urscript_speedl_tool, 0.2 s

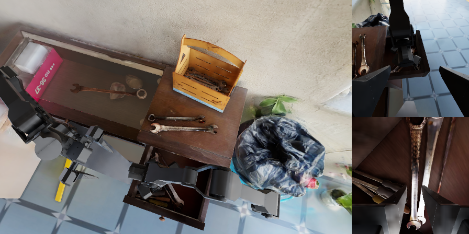R -57 986 86, 3 100 -1, 84 -2 54, 26. L -232 704 117, 70 65 -31, -41 1 -91, 86. Camera 881, 0 93 37, 100 0 0

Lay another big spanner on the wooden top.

speedl(in_tool([0.009, 0.004, 0.034, 0.01, -0.01, -0.02]), a=5) # right
rq_move(178) # right
speedl(in_tool([0.000, 0.000, 0.000, 0.00, 0.00, 0.00]), a=5) # left
rq_move(0) # left
